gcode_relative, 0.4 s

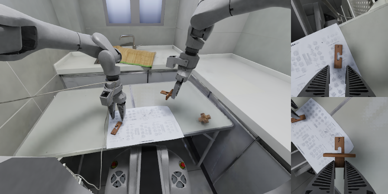R 312 -142 167, 4 14 -99, 86 -52 -4, 27. L 234 181 61, -7 2 -100, 26 96 0, 50. Base. Camera -237 25 554, 81 0 -59, 1 -100 1

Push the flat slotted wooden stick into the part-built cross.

T1 G91 G1 X0.0 Y-0.3 Z0.4 A0.0 B-0.1 C0.0 S0.0
T2 G91 G1 X0.2 Y-0.4 Z-7.7 A0.3 B0.0 C-1.3 S50.2
